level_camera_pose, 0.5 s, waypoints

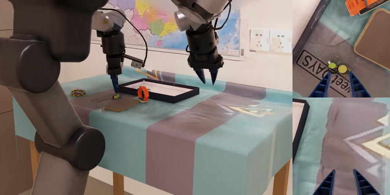R 223 287 1279, 25 85 47, 89 0 -46, 28. L -122 355 1447, 7 99 13, -1 13 -99, 28. Camera 398, 0 26 97, 100 0 0
R556572570525585547589500454028 L470589612507599513499513401028

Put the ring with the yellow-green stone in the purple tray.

R556572568525585547588500453028 L469590611508599513505513401027
